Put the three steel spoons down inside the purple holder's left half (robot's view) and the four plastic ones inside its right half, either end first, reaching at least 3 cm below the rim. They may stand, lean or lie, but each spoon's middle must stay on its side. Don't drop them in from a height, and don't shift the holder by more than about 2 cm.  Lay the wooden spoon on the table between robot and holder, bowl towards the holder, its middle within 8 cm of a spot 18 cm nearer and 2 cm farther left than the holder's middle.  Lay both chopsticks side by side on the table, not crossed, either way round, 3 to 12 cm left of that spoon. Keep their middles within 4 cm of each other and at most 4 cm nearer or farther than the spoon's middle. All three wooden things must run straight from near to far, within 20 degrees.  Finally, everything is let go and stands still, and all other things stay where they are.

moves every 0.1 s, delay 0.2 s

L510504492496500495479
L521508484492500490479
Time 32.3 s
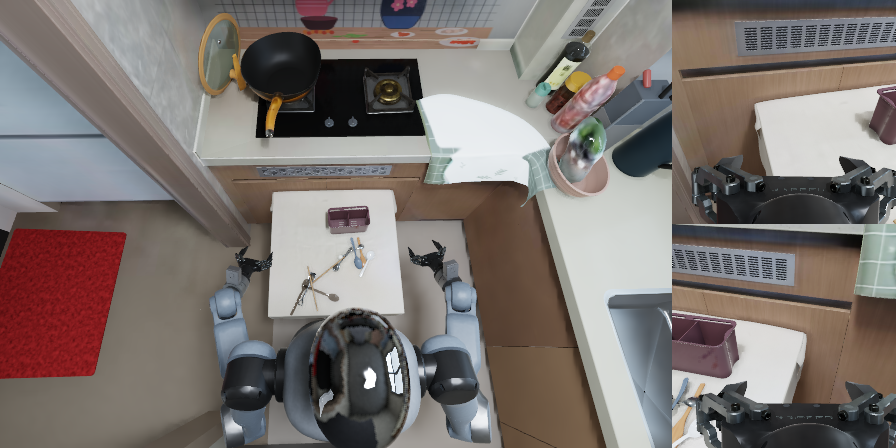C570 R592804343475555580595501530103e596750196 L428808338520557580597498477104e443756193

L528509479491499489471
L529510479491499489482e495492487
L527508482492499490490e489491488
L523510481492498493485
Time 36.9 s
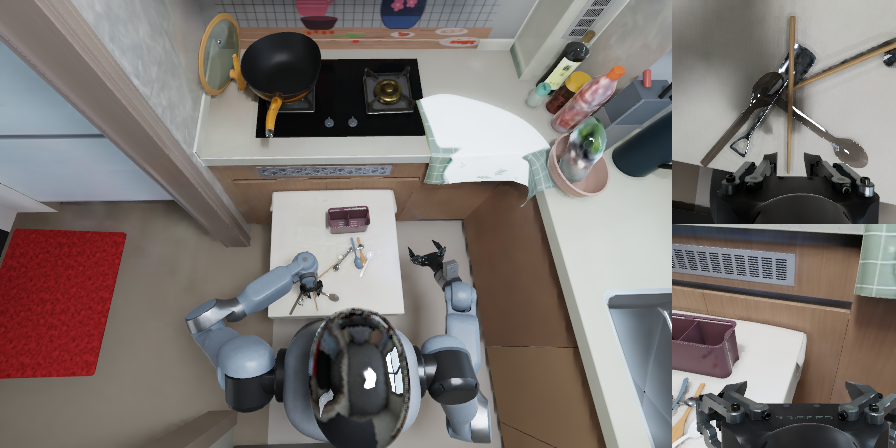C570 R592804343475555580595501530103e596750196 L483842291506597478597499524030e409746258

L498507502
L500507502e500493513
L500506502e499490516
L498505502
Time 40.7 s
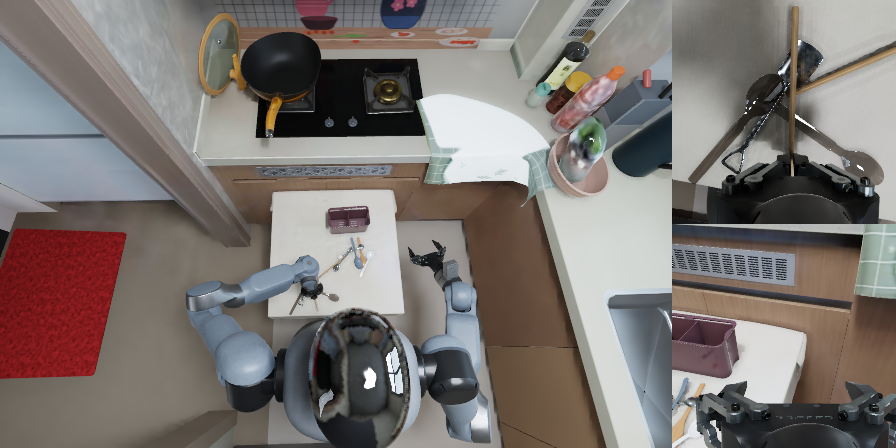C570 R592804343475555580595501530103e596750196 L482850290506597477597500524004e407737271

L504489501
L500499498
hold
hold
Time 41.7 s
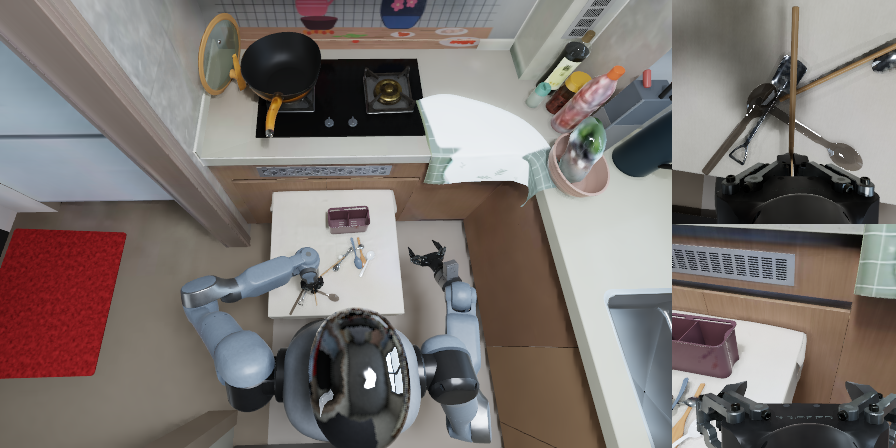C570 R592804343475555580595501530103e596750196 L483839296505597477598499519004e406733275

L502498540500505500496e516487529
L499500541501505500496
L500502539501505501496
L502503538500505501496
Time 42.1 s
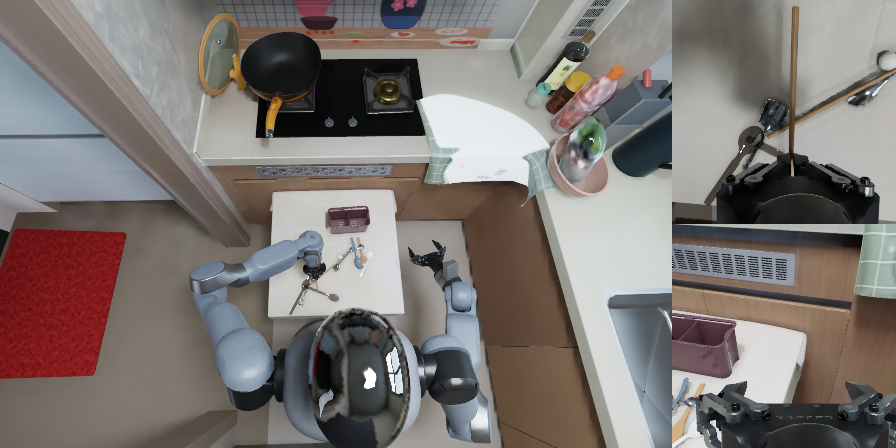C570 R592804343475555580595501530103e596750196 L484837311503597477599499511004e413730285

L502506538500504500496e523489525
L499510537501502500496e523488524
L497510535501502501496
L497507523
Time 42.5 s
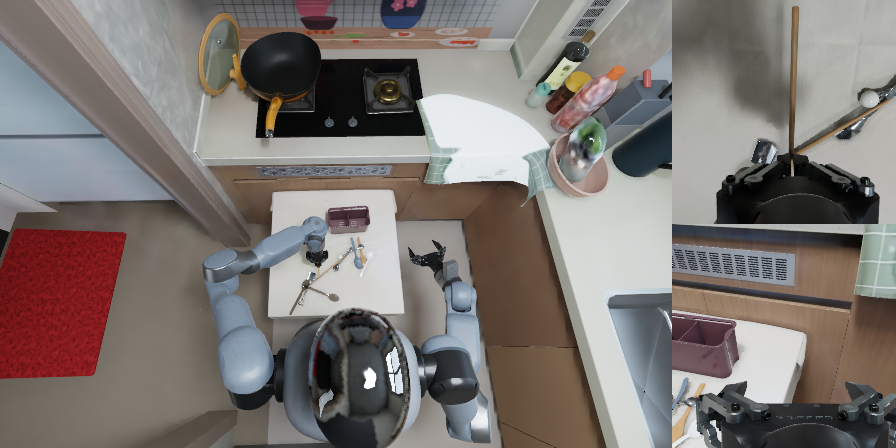C570 R592804343475555580595501530103e596750196 L486839323502597476600499504004e420728293

L497512513
L496516507
L498516505
L497512506
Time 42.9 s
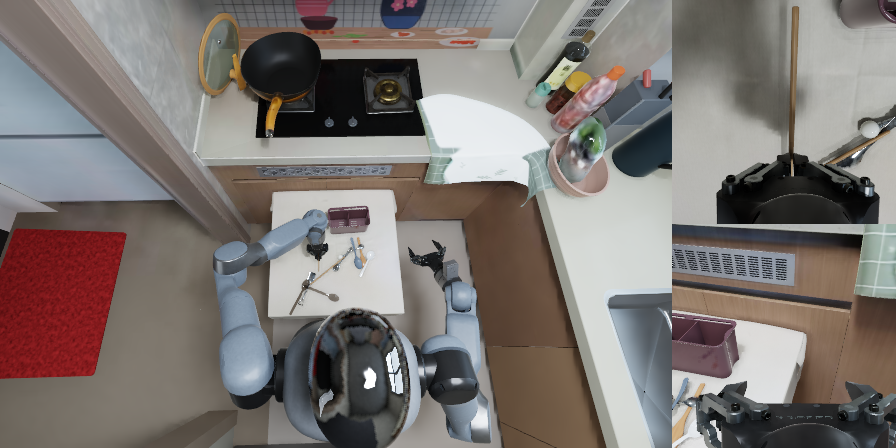C570 R592804343475555580595501530103e596750196 L486844332502597477600499503004e427726299

L498509505
L498507504
L499506504
L500506504
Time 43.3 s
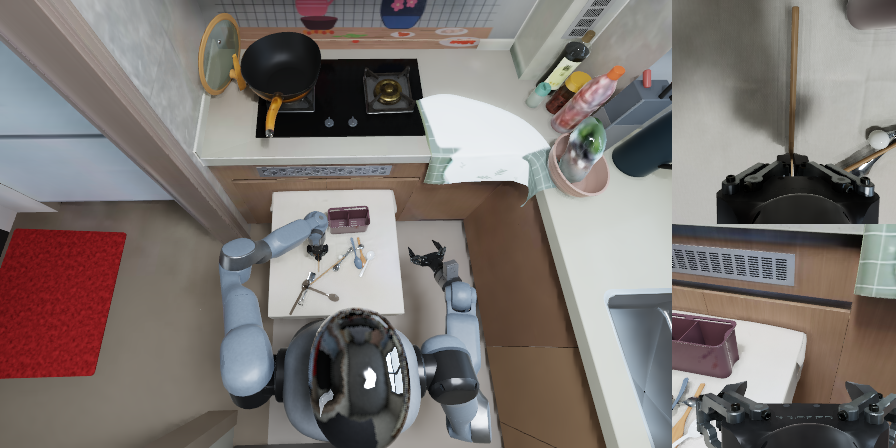C570 R592804343475555580595501530103e596750196 L486849333501597477600500503004e431725301

L501507503
L500505503
L499502503
L500500503
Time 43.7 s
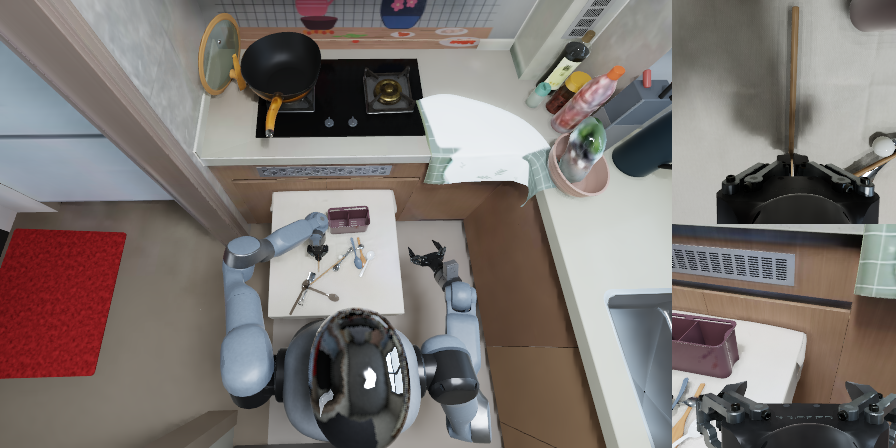C570 R592804343475555580595501530103e596750196 L486852333501597477600500503004e433724303

L501499502
L502499501
L502499501
L501499501
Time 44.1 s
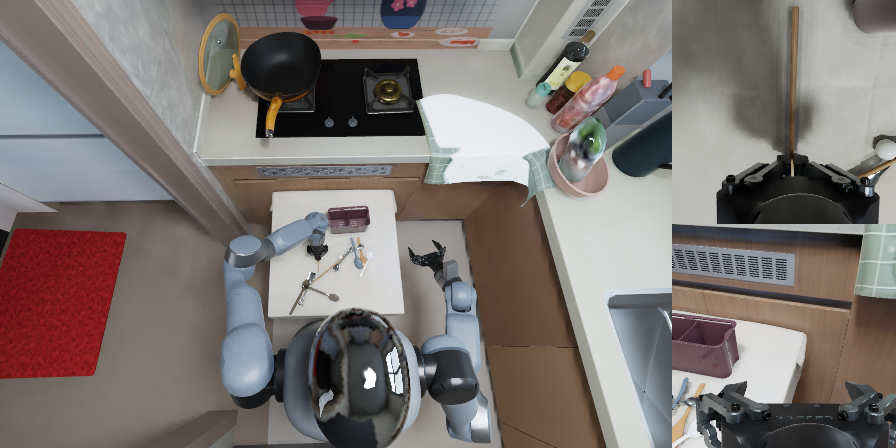C570 R592804343475555580595501530103e596750196 L485852334501597477600500503004e434724303

L501499501
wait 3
L500499500500500500514
L500499500500500500513
L501476501501504500510
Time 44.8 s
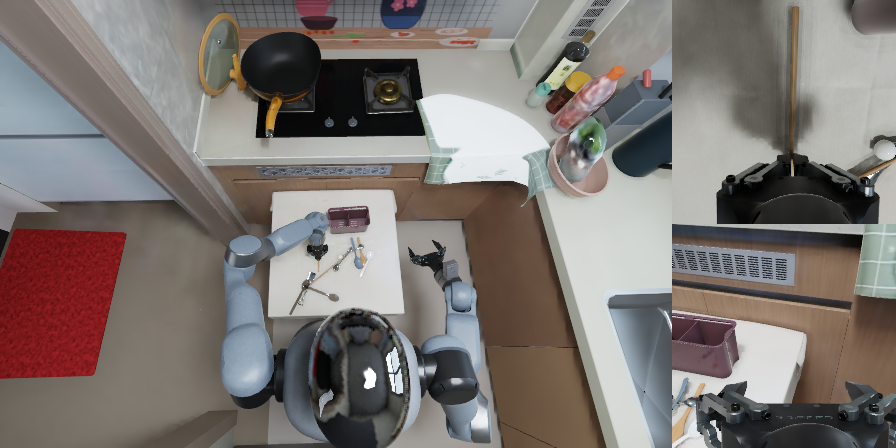C570 R592804343475555580595501530103e596750196 L485852334501597477600500503005e434723303

L502453502502507500500
L511449497504513499507
L517457485505519499507
L517476474505521499510
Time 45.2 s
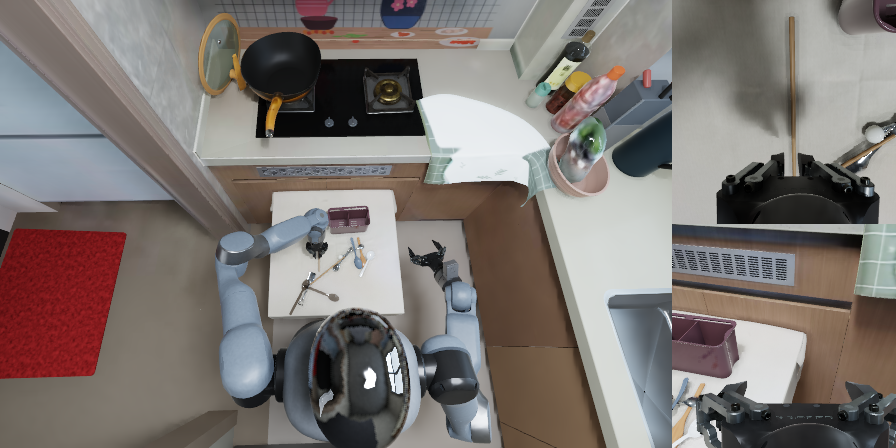C570 R592804343475555580595501530103e596750196 L485841334499598479600500496016e429718304

L514489476505519499507
L508497482503512499500
L506502487504513499500
L504506490505515499500e504486508
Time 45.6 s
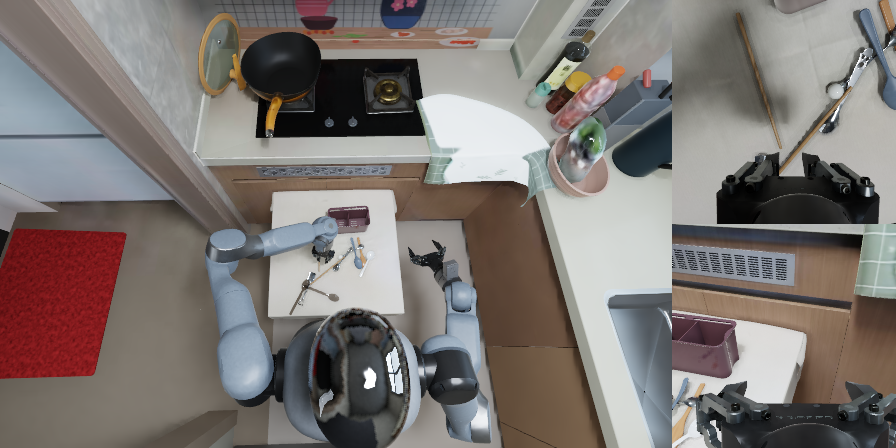C570 R592804343475555580595501530103e596750196 L490832327496599485596500473026e425712305

L505505488502511499500e508481512
L501504496504513499500
L501506500505515498500
L501507493502512499500e507488507
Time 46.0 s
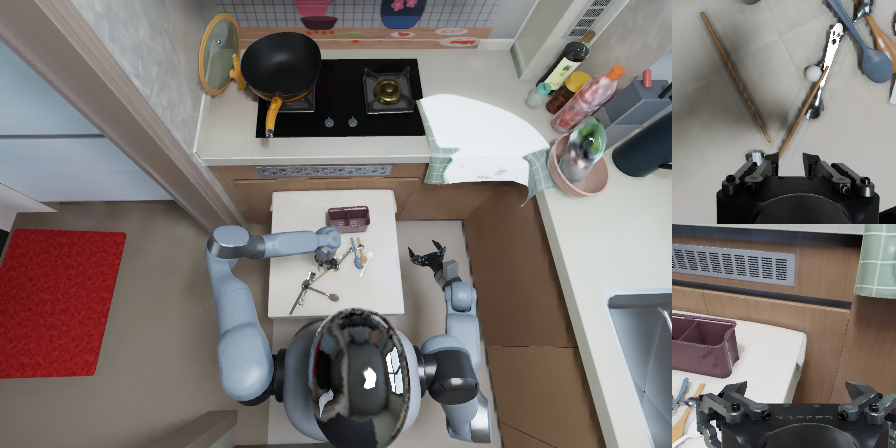C570 R592804343475555580595501530103e596750196 L493833322496599490589499455027e426708308

L501507495503512499500e510484510
L500505502505515498500
L499504500503512498500
L499505499502512498500e508486507
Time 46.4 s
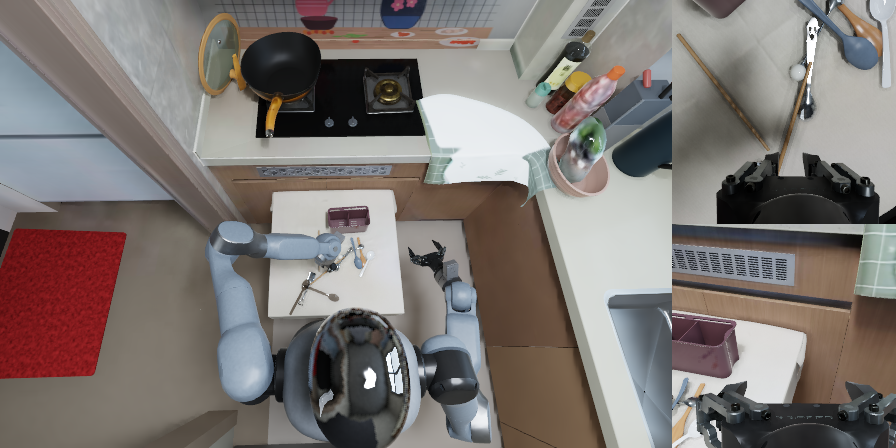C570 R592804343475555580595501530103e596750196 L494836321498600496579499439027e429704310

L500506501503515498500e512482510
L498504503504512499500
L499502502502505499500
L500501501e504495503
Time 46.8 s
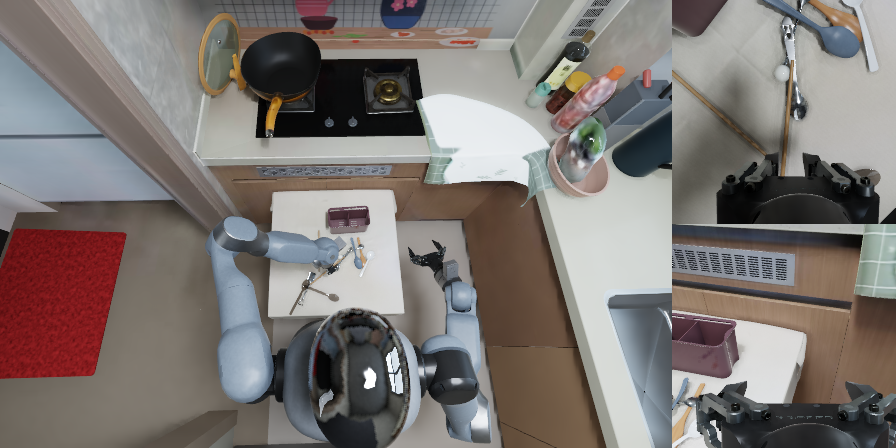C570 R592804343475555580595501530103e596750196 L494838321500600499567499426027e431700312

L499500503e505495503
L500499502
hold
hold
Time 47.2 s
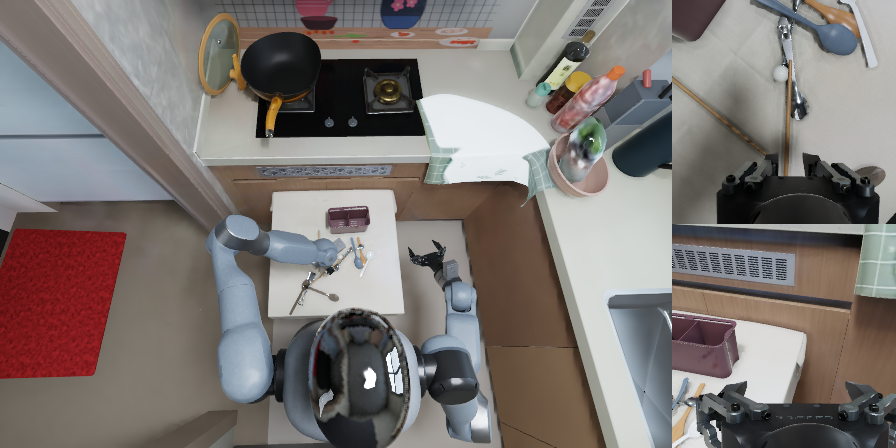C570 R592804343475555580595501530103e596750196 L493839321501600500565499424027e432699313

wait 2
L504514505500502500500
L508528509500503500500
L504526508501503501500e526509505
L498520506e521503505
L497516504
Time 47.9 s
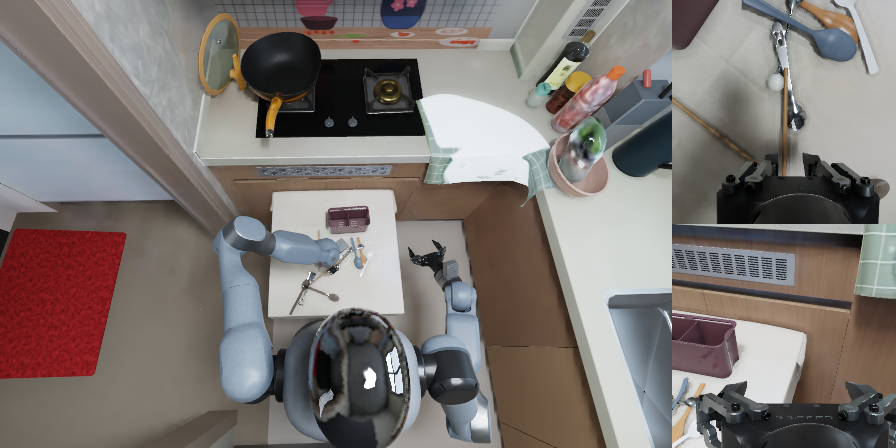C570 R592804343475555580595501530103e596750196 L496845322502600500563499422027e436702313

L497514503
L498512499
L499507502
L498505501e508498502
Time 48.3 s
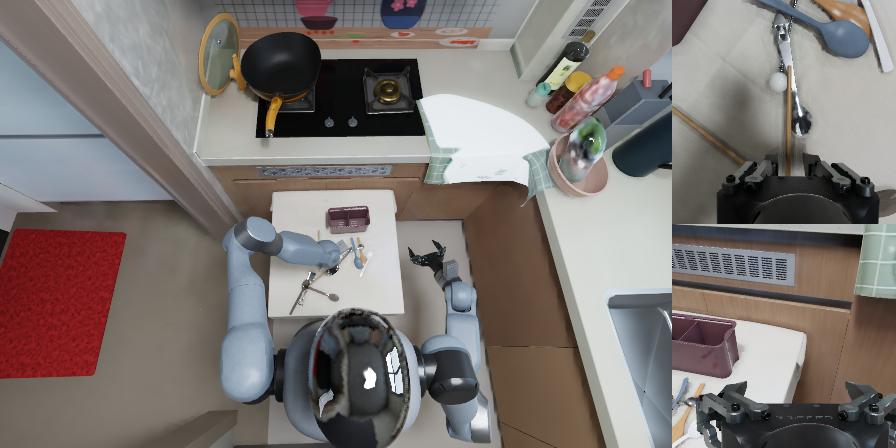C570 R592804343475555580595501530103e596750196 L496851323501600500563499422027e442703314

L499503501500501500473e509496503
L499500501500500501473
L499499503500500501483
hold
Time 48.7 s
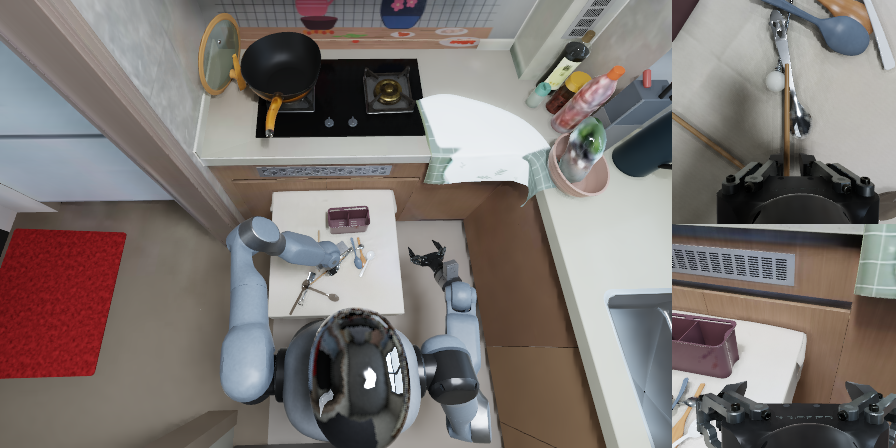C570 R592804343475555580595501530103e596750196 L496852323501600500562499422011e444704315

L499496502
L498491502
L499475500
L501461499
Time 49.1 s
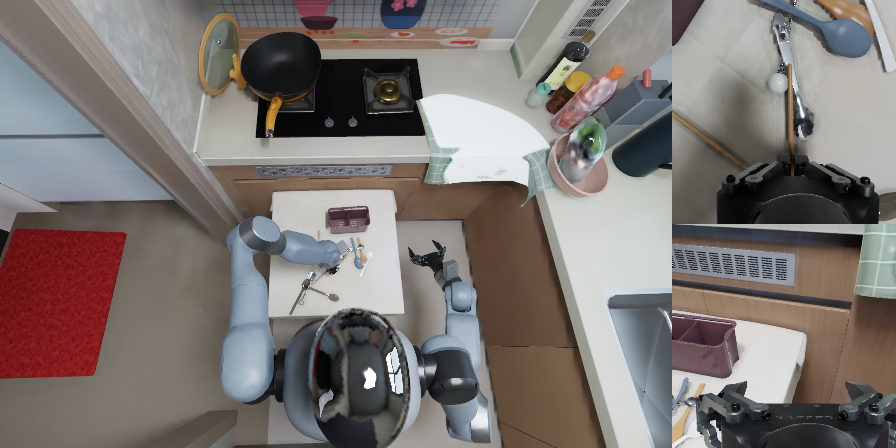C570 R592804343475555580595501530103e596750196 L496851324501600500562500422005e444702315

L503472500
L502490498
L499500496
L499501498
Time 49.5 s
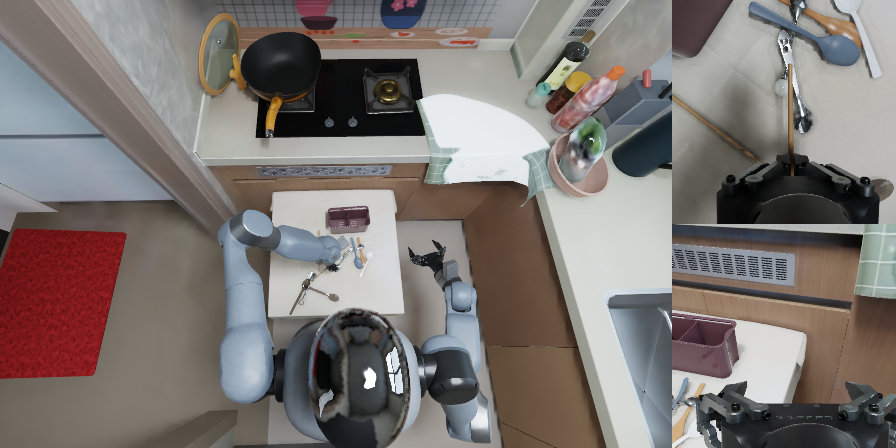C570 R592804343475555580595501530103e596750196 L496841324501600501562500422005e441695316

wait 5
L499496503500508500496
L498491506500516499496
L498490515501520499496
L497492516501520500496e517479506
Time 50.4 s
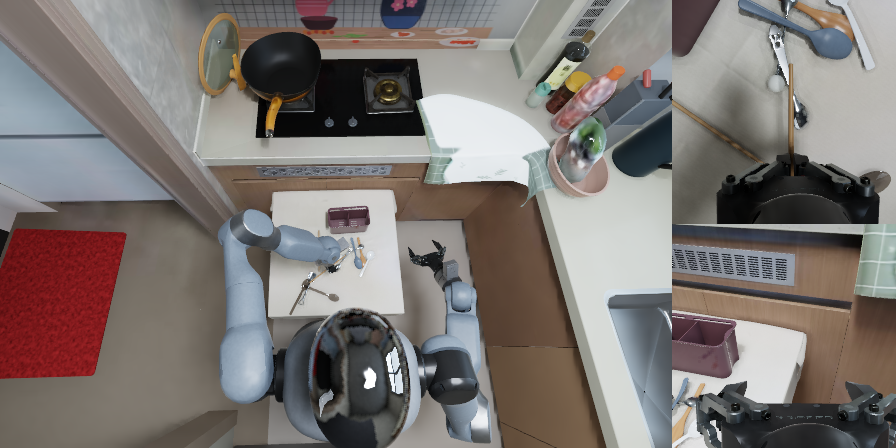C570 R592804343475555580595501530103e596750196 L496840324501600499556499417005e442693316

L496495517501520501496e520481505
L495495520502521501496
L495497519502520500496
L496497517501520500496
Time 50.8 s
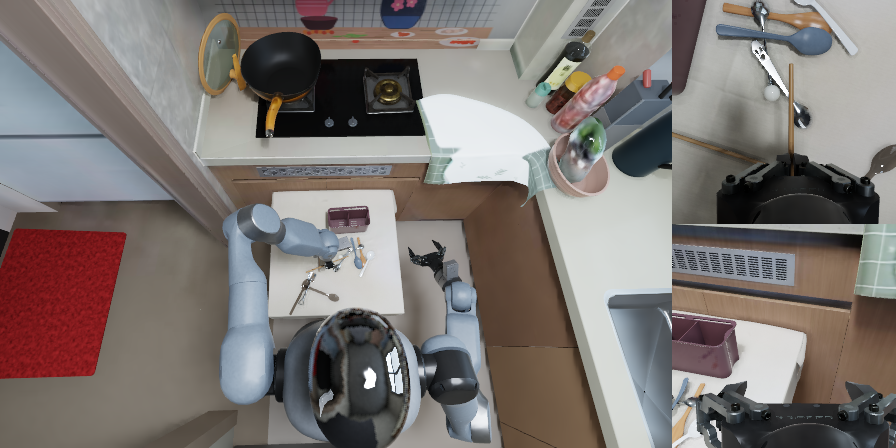C570 R592804343475555580595501530103e596750196 L495838329501600499530498405005e448686318

L496498516501520500496
L497498517501520500496e503497500
L496499516501520500496e498501500
L498500514501519500496
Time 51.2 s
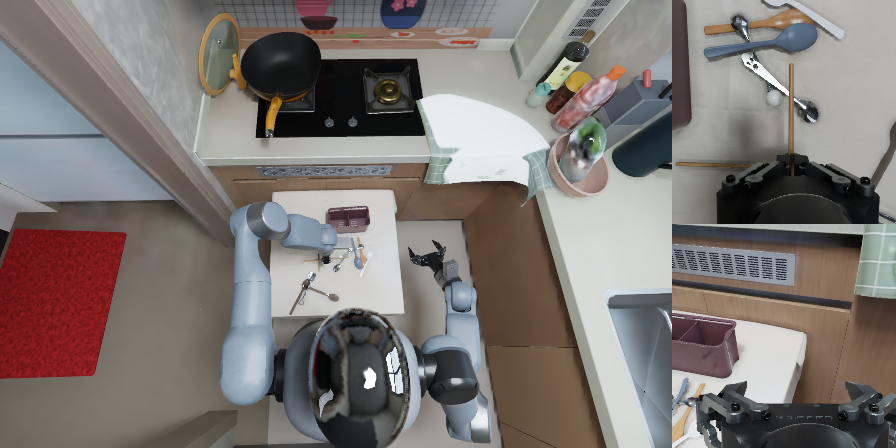C570 R592804343475555580595501530103e596750196 L493838335501600499501499400005e453683319

L498501511500520500496
L497500512500521500496e496504500
L495500515501520500496e489507499
L498502510501519499496
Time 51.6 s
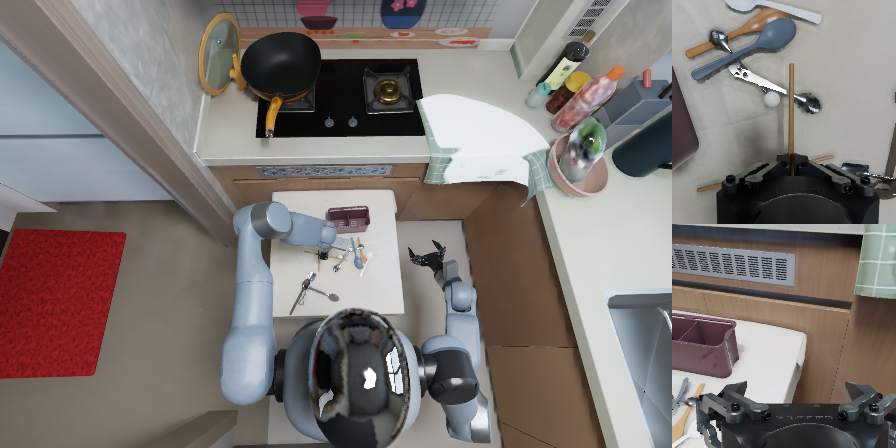C570 R592804343475555580595501530103e596750196 L493838338501600498476499403005e455683319

L500502508500520500496
L497501509500520501496e494508499
L497501513501520501496e487510498
L498503508500519499496
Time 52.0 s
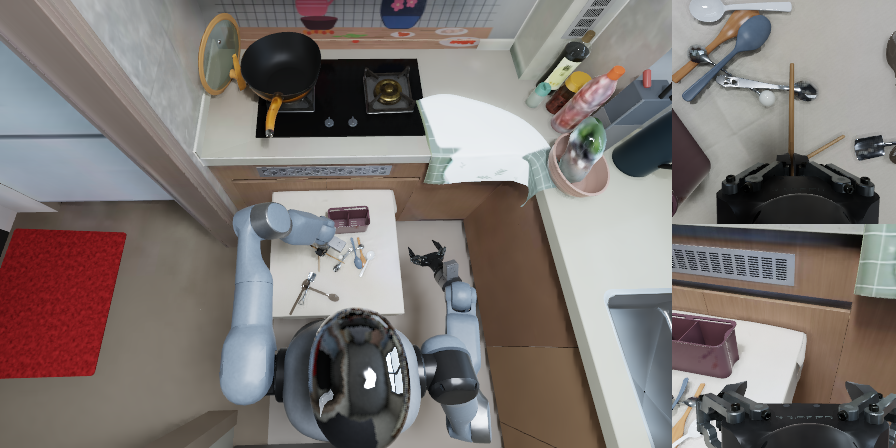C570 R592804343475555580595501530103e596750196 L492839343501600498446499416005e454684319

L500503506500520499496
L497503508501520501496e493508499
L498502509501520501496e489511498
L500504505500519499496
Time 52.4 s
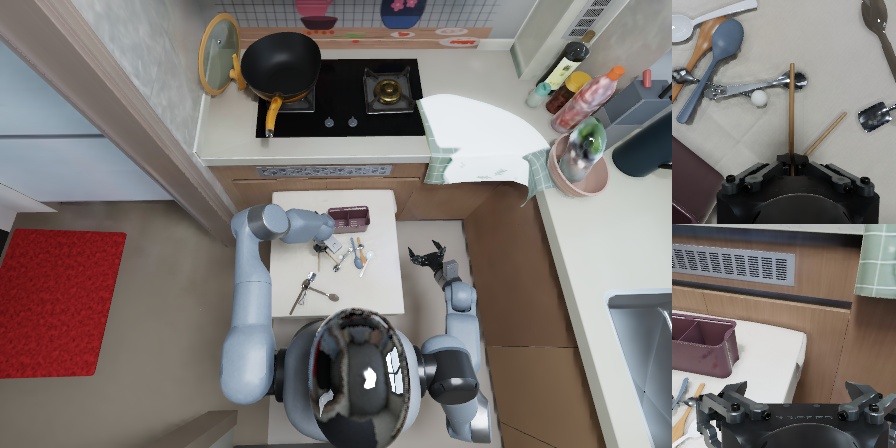C570 R592804343475555580595501530103e596750196 L492840346501600498427499431005e452687319

L499504505500520500496
L497504506501520501496e494509498
L498504506501520500496e489512497
L498505502500519500496
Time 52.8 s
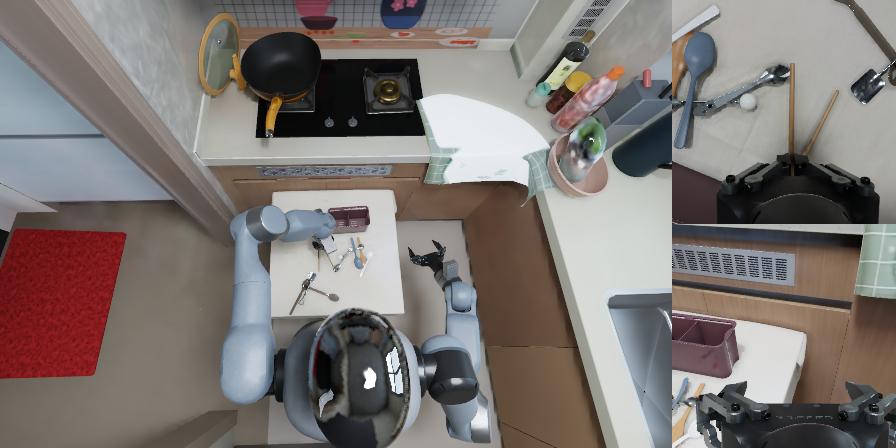C570 R592804343475555580595501530103e596750196 L492841349500600499409500459005e451690318

L500505503500520500496
L500504503500521500496e495510498
L497509504501513501496e489518495
L498514501500504500496
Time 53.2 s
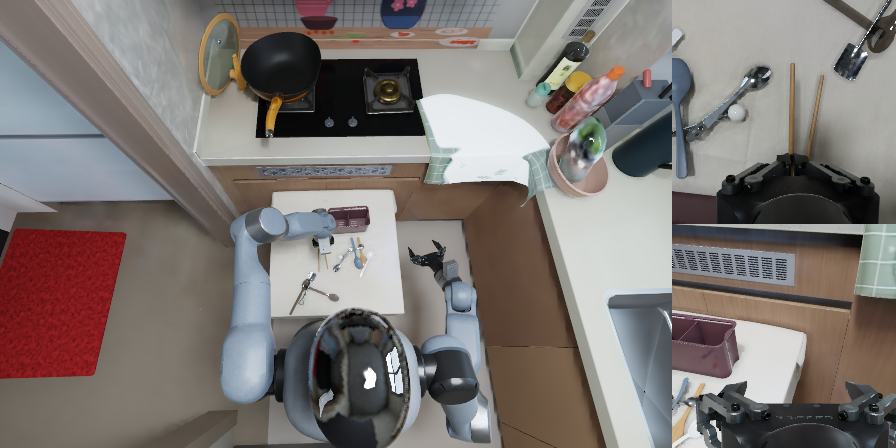C570 R592804343475555580595501530103e596750196 L493843350500600499401500487005e450693318

L500514499
L499510503501502500496
L499508502e492517495
L498508501500502501496e489519493
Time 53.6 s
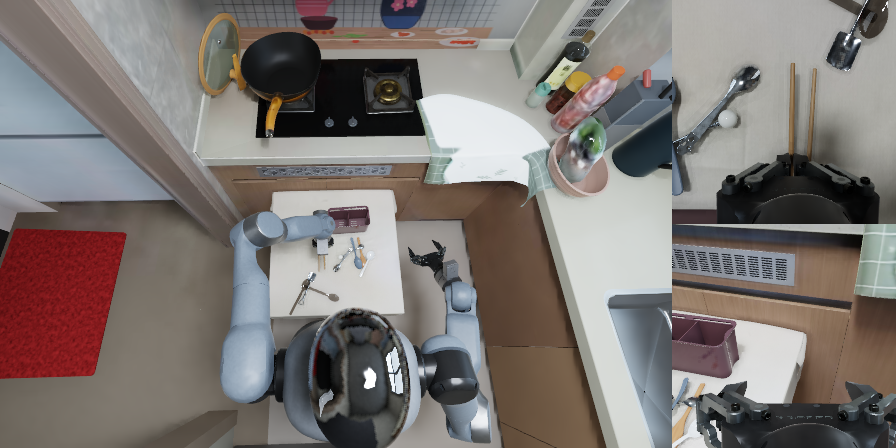C570 R592804343475555580595501530103e596750196 L492848350500600499400500494005e448699316

L499508500
L500507502500502500496
L499506503
L499504502e495509496
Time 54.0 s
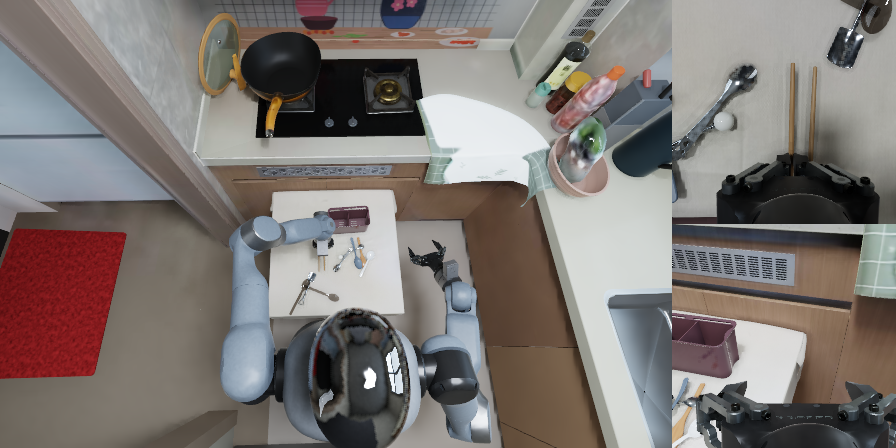C570 R592804343475555580595501530103e596750196 L492851350500600498400500495005e446705314

L498502501e494507497
hold
L498500501
L498500501
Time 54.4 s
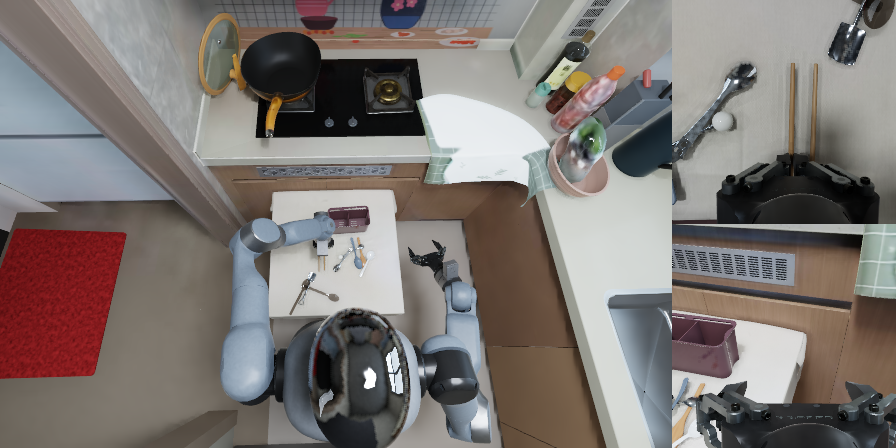C570 R592804343475555580595501530103e596750196 L493852350500600498400500496005e445707314

L498500501
hold
hold
hold
hold
